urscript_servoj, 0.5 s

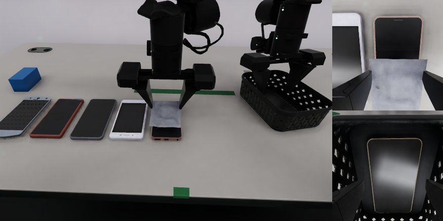R joints 9 128 83 -55 0 -2, 354 -259 45, -14 -3 -99, 22 -98 0, 79. L joints -51 124 85 -45 -5 -50, 272 17 47, 8 0 -100, -1 -100 -1, 63. Camera -100 10 302, 81 1 -59, 2 -100 1
servoj([0.1658, 2.2387, 1.4567, -0.9647, 0.0055, -0.0322]) # right
rq_move(3) # right
servoj([-0.8939, 2.1565, 1.4862, -0.7892, -0.0897, -0.8645]) # left
rq_move(55) # left

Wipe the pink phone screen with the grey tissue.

rq_move(0) # right
servoj([-0.9123, 2.1575, 1.4560, -0.7599, -0.0928, -0.8899]) # left
rq_move(69) # left
